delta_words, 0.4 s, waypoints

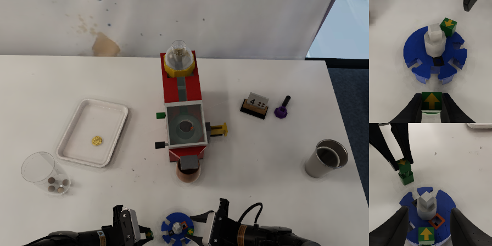R 31 759 131, -81 54 24, 29 0 96, 39. L -92 791 118, 68 70 22, 28 4 -96, 18. Camera 854, 1 86 50, 100 -1 0

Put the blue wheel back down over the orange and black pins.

R right 2 down 4 near 4 ccw 1 tipright 1 open 1 L right 8 down 15 near 2 tipnear 2 ccw 1 close 18
